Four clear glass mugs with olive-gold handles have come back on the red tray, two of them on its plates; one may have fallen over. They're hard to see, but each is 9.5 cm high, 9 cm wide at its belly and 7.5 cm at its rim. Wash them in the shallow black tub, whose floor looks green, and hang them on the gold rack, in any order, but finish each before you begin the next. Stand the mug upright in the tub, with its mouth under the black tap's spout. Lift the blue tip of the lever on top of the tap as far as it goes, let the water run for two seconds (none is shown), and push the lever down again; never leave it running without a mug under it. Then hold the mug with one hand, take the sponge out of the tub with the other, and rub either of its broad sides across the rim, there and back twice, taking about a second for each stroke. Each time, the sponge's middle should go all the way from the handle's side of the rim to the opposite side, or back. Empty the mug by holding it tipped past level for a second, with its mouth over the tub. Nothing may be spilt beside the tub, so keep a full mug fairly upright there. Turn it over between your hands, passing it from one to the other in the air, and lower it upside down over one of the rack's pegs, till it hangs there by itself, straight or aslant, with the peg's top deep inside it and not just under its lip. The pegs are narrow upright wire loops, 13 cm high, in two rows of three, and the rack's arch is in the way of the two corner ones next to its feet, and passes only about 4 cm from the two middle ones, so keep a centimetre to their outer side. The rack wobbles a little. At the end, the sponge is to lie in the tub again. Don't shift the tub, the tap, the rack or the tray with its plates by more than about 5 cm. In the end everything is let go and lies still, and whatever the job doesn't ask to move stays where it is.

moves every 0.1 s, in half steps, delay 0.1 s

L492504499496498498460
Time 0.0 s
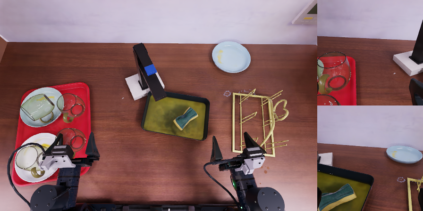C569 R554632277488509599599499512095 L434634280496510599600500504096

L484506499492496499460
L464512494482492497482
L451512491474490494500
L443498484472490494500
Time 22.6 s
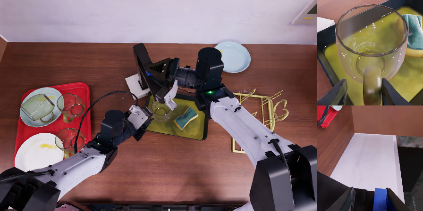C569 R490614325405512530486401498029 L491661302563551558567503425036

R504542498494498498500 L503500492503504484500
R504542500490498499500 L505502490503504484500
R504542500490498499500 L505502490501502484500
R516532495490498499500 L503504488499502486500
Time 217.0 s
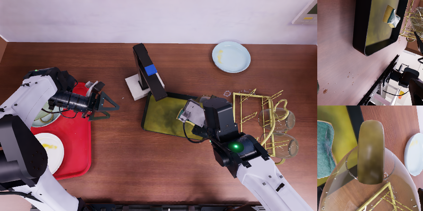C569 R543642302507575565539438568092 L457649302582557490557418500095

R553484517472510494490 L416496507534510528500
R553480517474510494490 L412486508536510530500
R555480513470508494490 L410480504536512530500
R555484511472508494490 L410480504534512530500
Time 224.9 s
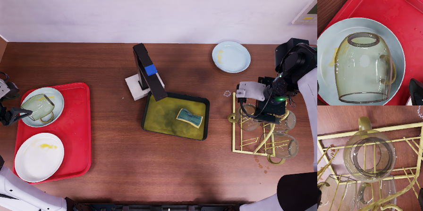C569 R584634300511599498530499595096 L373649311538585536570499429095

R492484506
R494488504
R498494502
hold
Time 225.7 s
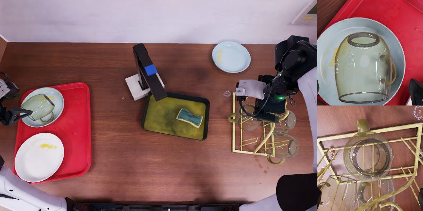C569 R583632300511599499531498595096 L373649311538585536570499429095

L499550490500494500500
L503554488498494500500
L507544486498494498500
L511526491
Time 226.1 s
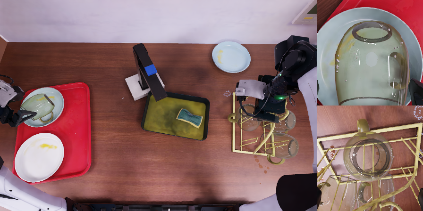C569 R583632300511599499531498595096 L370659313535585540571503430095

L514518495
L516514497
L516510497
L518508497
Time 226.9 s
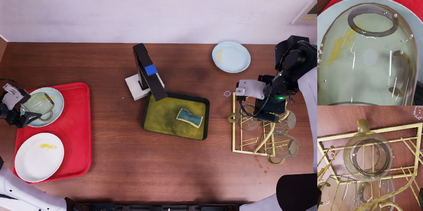C569 R583632300511599499531498595096 L370665313533585541573504432095

L522508497
L520506495
L518504495
L518502495
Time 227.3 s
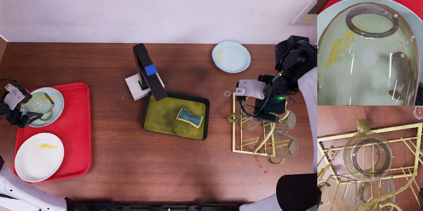C569 R583632300511599499531498595096 L370666314533585541574504432095

L518502495
L514500497
L508496497
L504492498
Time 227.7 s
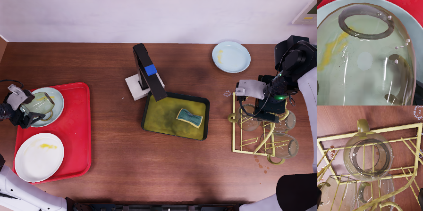C569 R583632300511599499531498595096 L372667313535585540573502432095

L502492498
L500490500
L498490502
L498492502
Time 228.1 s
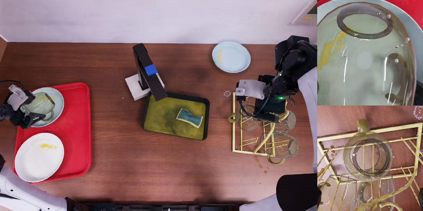C569 R583632300511599499531498595096 L373667313534585539573502432095

L498496502
hold
hold
hold
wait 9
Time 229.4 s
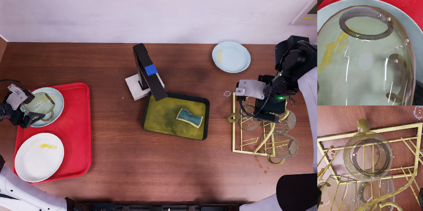C569 R583632300511599499531498595096 L373666313534585540573503432095

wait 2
L505502510
L509502519
L511502515
L506508508
L500510500
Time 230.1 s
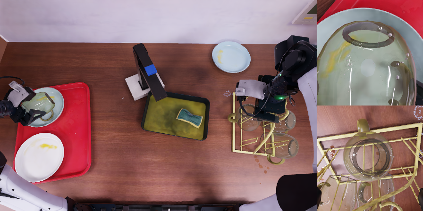C569 R583632300511599499531498595096 L374665316534585540572504431095

L498510498
L498510498498498498460
L498512498498498498460
L500512498498498498460
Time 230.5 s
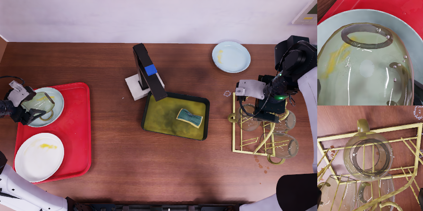C569 R583632300511599499531498595096 L374665316534585540573504431091

L500510498498500498460
L500510498498500498460
L500510498
L500510498
L500486498500500500490
L500464500502500500490
L502426494500500506490
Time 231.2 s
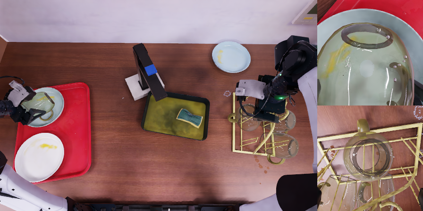C569 R583632300511599499531498595096 L374665316533585540573504432091

L503388490503502510490
L504390476495502520490
L504396466490502533490
L505414456482502539490
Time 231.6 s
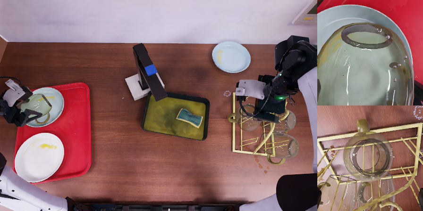C569 R583632300511599499531498595096 L375658311532590531573498432091

L511436445476502540490
L514458433470502540490
L513472421466500538490
L511472419464500540490
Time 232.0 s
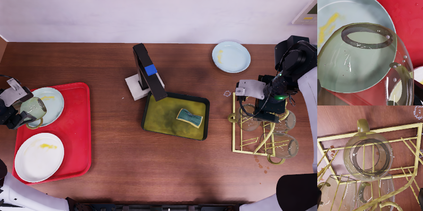C569 R583632300511599499531498595096 L376652303514597518571502430091

L509468417465500542490
L505466418465500544490
L505466418465500544490
L503470414465500544490
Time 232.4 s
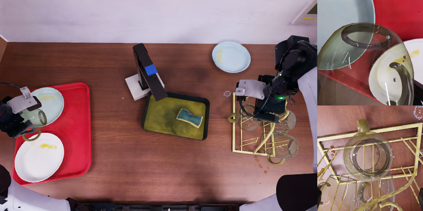C569 R583632300511599499531498595096 L378651292497600498570501428091

L503472414463500544490
L503474414461500545490
L499476416461500545490
L495480420463500546490
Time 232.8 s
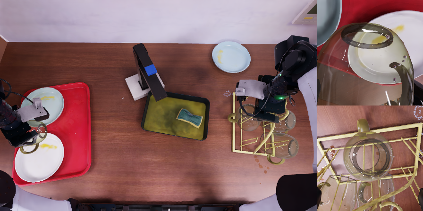C569 R583632300511599499531498595096 L381651281481596478569498427091

L491480422463500548490
L489484429463502548490
L488484437467502544490
L487482449472502540490
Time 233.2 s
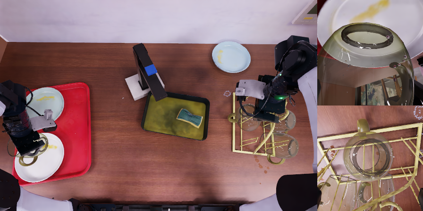C569 R583632300511599499531498595096 L383653272465585461569495427091

L485484457476502536490
L486488463478504531490
L488494467478504527490
L488498469478504525490
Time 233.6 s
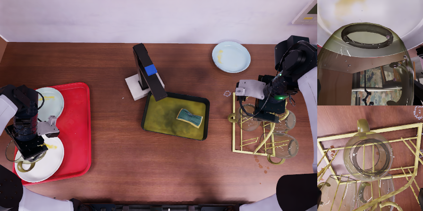C569 R583632300511599499531498595096 L382653267455576453569497428091

L490498473479504521490
L489498481485504519490
L487498489489504517490
L489500491491506515490
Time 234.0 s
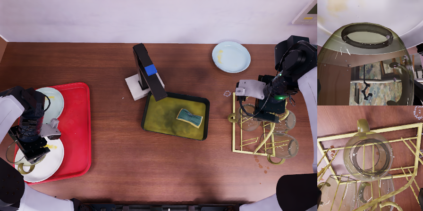C569 R583632300511599499531498595096 L382654266451572450570498429091

L489500491491506513490
L491496489491506511490
L491494487491506511490
L491492487491506511490
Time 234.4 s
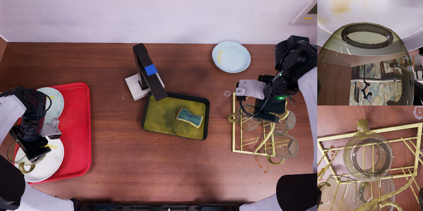C569 R583632300511599499531498595096 L381655267450571450570500429091

L491492485489506511490
L493492484489506511490
L493492488491504509490
L494492492494504506490
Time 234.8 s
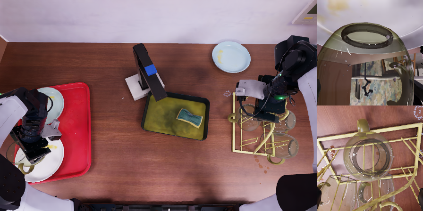C569 R583632300511599499531498595096 L381655266448568449569500428091

L496494494
L500498496
hold
hold
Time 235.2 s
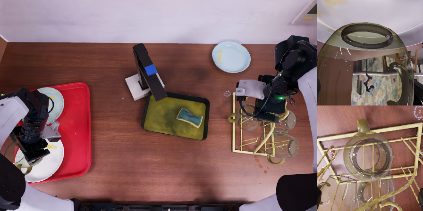C569 R583632300511599499531498595096 L380655265445566448569500427091

hold
L502506500504496498490
L502516500506490496490
L502522500506488496490
L502528502506488496490
L502532502508488496490
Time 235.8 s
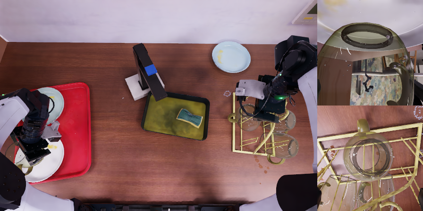C569 R583632300511599499531498595096 L380655265446566448569500428091

L502530502508488496490
L502526498506488494490
L502526496504490494490
L502528498504492496490
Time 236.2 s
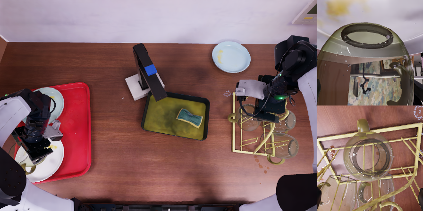C569 R583632300511599499531498595096 L381658265447567448571501430091

L502524498504492496490
L502518496504494494490
L502514496504494496490
L502512496502494496490
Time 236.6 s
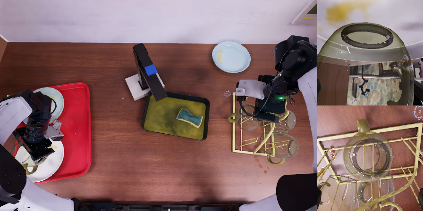C569 R583632300511599499531498595096 L381660265448568448572502430091

L502510498504494496490
L500510498504494496490
L500510498502494496514
L500506500502496496505
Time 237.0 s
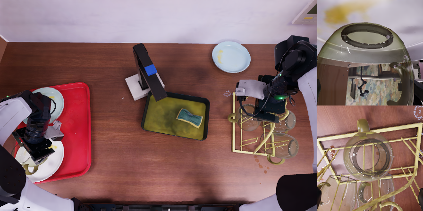C569 R583632300511599499531498595096 L381661265449568448573502432091

L502504502
L502504502
L502504504
L502504502
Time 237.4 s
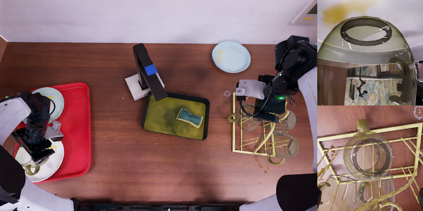C569 R583632300511599499531498595096 L381661265450569447573501432095

L502502504
L502502502
hold
hold
hold
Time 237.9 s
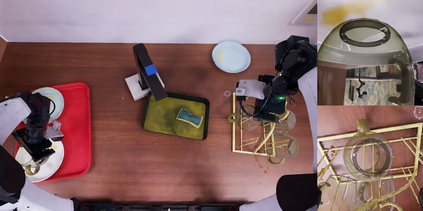C569 R583632300511599499531498595096 L381661265451569447574501433095

hold
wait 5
L507488510
L513476517
L528450532
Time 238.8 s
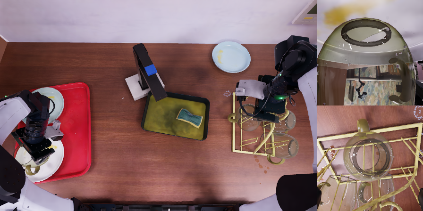C569 R583632300511599499531498595096 L381660265451569447574500433095

L543432545
L543434545516498501500
L536446538526492498500
L525462512536488492500
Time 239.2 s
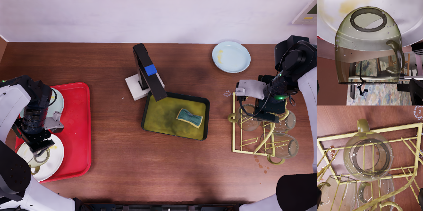C569 R583632300511599499531498595096 L386651271452570448574500433095

L516464501548486491500
L513468491553488489500
L512478471547488485500
L514490467543490481500
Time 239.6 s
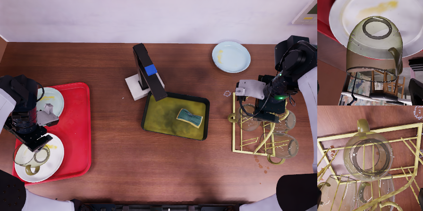C569 R583632300511599499531498595096 L387646274457583464579515441095

L514494467543492479500
L516496465543494479500
L518498465545496479500
L520500465545496479500
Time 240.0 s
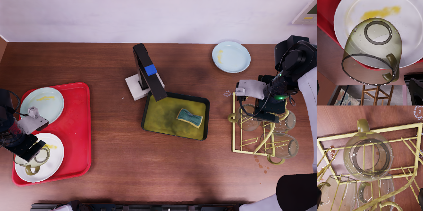C569 R583632300511599499531498595096 L385645269465592483585524453095

L520502467547498479500
L522506469547498479500
L522508471547500479500
L524508472549500479500
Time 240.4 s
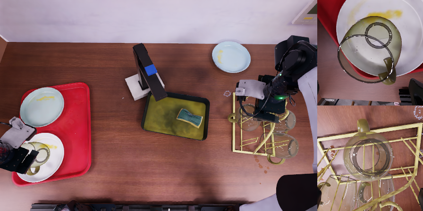C569 R583632300511599499531498595096 L384645263471596505590529467095

L524508474551502481500
L527508478553502481500
L527510482553502481500
L527510486555504482500
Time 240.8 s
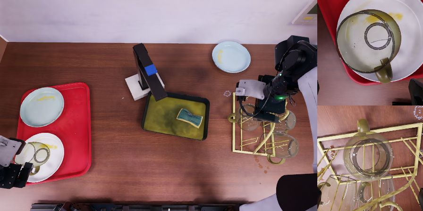C569 R583632300511599499531498595096 L383646256477593527594529483095

L527508488555504482500
L528504492557504484500
L526502498559504488500
L526500500561504490500
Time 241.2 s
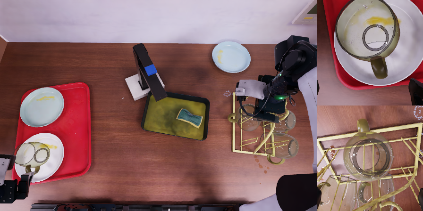C569 R583632300511599499531498595096 L383648250481587545597523495095

L526498502561504490500
L522496507562504492500
L523498511558504492500
L521494515546506497500
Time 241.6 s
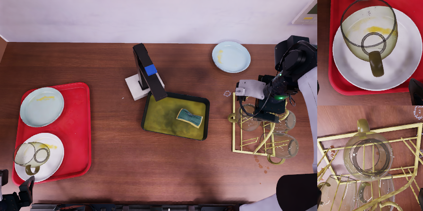C569 R583632300511599499531498595096 L384650246484572568599514508095

L519492513548502497500
L517494509552498495500
L519496511542500497500
L519492513542500499461
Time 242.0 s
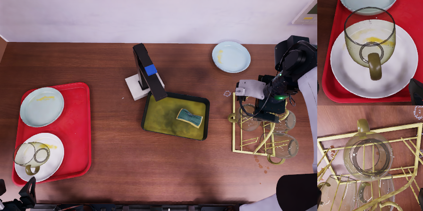C569 R583632300511599499531498595096 L384651245485557581599507514095

L517488511544496499461
L517492511540496495482
L517490513534498498500
L513488513524500502500
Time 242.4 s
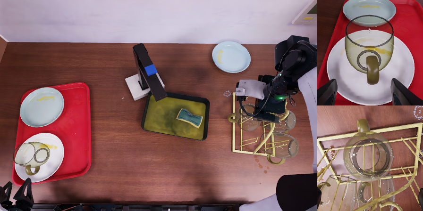C569 R583632300511599499531498595096 L385652245484544589598501518057

L513490511518500503500
L515490509512500503500
L515492509510500501500
L515494509510500501500
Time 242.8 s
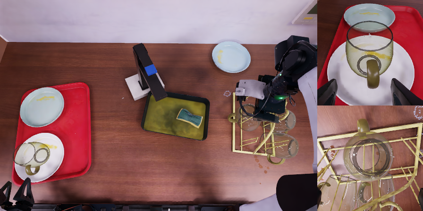C569 R583632300511599499531498595096 L384651246483539591598501518057

L515494509510500499500
L510494507508500501500
L506494504
L504496502
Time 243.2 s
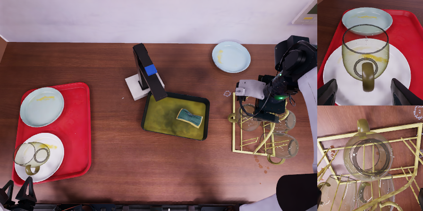C569 R583632300511599499531498595096 L386650247483535592598500518057

hold
hold
hold
L500506502498498500500
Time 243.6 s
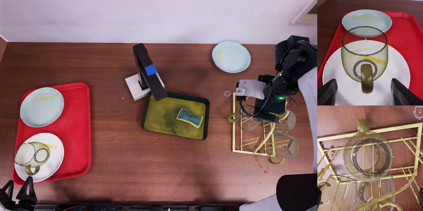C569 R583632300511599499531498595096 L386650247483534592598500518057

L498512504498496500500
L498522506500492498500
L501528510503488492500
L503528512505486488500
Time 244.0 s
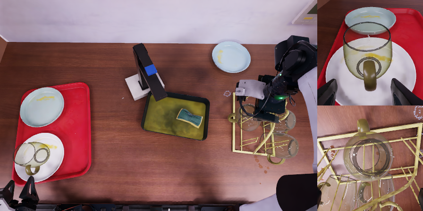C569 R583632300511599499531498595096 L386652247480535592598505520057

L505526516507488484500
L505516514507492482500
L503512514507494482500
L499510514505494488500
